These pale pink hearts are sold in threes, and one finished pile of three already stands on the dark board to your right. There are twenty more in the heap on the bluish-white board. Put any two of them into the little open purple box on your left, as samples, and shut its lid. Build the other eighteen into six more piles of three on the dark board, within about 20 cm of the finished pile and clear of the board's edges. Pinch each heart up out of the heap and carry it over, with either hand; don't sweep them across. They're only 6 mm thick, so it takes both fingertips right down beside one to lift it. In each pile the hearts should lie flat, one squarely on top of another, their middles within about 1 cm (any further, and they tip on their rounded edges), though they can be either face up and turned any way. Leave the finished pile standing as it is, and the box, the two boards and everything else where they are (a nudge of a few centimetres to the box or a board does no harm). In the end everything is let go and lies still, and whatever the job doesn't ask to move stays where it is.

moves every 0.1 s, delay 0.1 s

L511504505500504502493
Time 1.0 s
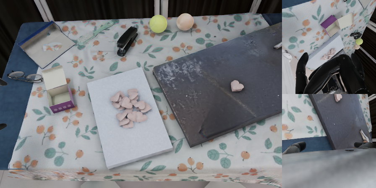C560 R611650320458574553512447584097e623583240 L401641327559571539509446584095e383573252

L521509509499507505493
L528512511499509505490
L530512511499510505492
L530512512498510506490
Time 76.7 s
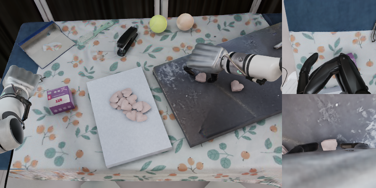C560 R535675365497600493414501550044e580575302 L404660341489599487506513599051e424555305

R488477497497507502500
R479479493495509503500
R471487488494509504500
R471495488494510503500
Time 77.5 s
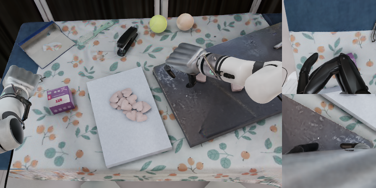C560 R517667356488598482427504569044e571563303 L404660341489599487506513599051e424555305

R468503485494509503500
R468503485494510503500
R469503484494510502500
R470502485494509502500
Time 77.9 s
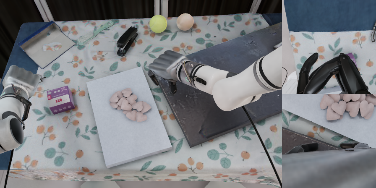C560 R503668350481595476437507577044e557561304 L404660341489599487506513599051e424555305

R482502491497505502500
R484503492498504502500
R484503492497506501500
R482503491496505501500
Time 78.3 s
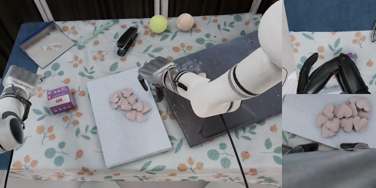C560 R495668346476593473444510582044e546561303 L404660341489599487506513599051e424555305

R486502494497504501500
R490504494
R492505495
R493505497500501501500
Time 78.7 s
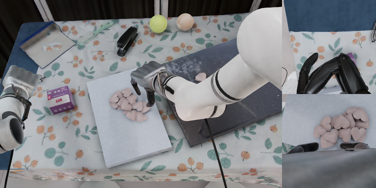C560 R490670344474592471447512584044e540561301 L404660341489599487506513599051e424555305

R493504498
R493504497499501500500
R493504497
R495503497
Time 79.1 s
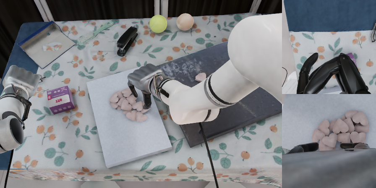C560 R487671343473592471448512585044e538562301 L404660341489599487506513599051e424555305

R498502497
hold
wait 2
R500504499
R500507499500501501500
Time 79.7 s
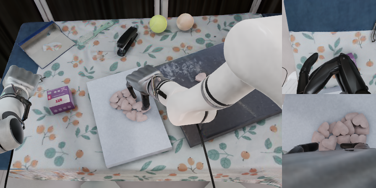C560 R486672342473592471448512585044e537563300 L404660341489599487506513599051e424555305

R500508500
R500508501
R500506501
R501505500
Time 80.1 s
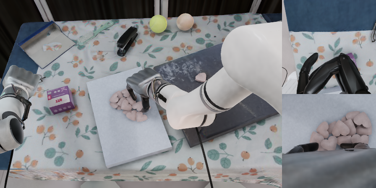C560 R486674342472592471449511585044e537566301 L404660341489599487506513599051e424555305

R500500500
R500500500
hold
hold
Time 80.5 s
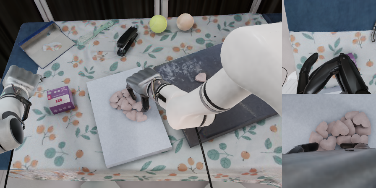C560 R486674343472592471449511585044e537566301 L404660341489599487506513599051e424555305

R500502500500500500485
R500503499500500500485
R500502499500500500481
R500500501501500500487
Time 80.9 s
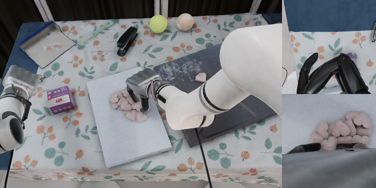C560 R486675342472592471449512585027e536566301 L404660341489599487506513599051e424555305

hold
hold
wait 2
R501496500
R501492500
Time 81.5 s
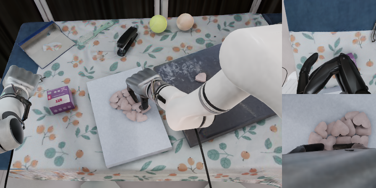C560 R486675342472592471449511585017e536566301 L404660341489599487506513599051e424555305

R499486502
R499483502
R499489501
R499496501
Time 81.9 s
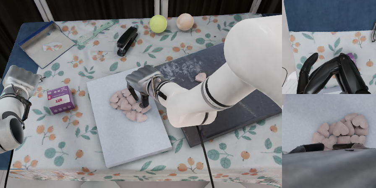C560 R486670342472592472449511585017e537562300 L404660341489599487506513599051e424555305

hold
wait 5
R500499498501494498511
R501498496503488495511
R503497497504485494514
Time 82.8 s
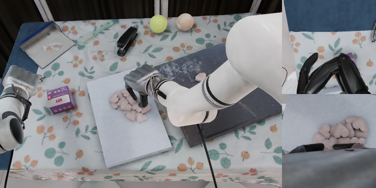C560 R485670341476593471444511582018e537561300 L404660341489599487506513599051e424555305

R504498497504485494513
R504499497504486494518
R504500496503486494515
R504500496503486494516
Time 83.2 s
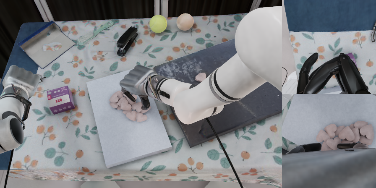C560 R486669339491596473428513569035e540559301 L404660341489599487506513599051e424555305

R504500497504486494512
R503501497504485494507
R503502497504485494500
R503503497504486494500
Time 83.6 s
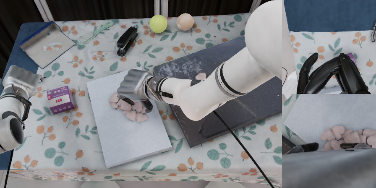C560 R487669337505597477416517552044e543559301 L404660341489599487506513599051e424555305

R502505497504487495500
R502503499502493497500
hold
hold
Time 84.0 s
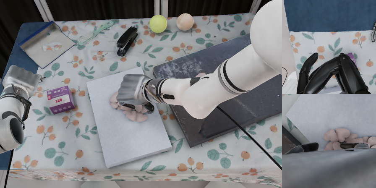C560 R488670336514597482411520541044e544559302 L404660341489599487506513599051e424555305

hold
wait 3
R500503501
R500506501
R500506499
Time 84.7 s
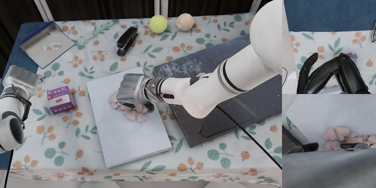C560 R488671337514598483411520541045e544560302 L404660341489599487506513599051e424555305

R501506498
R501507500
R501506500
R501504499
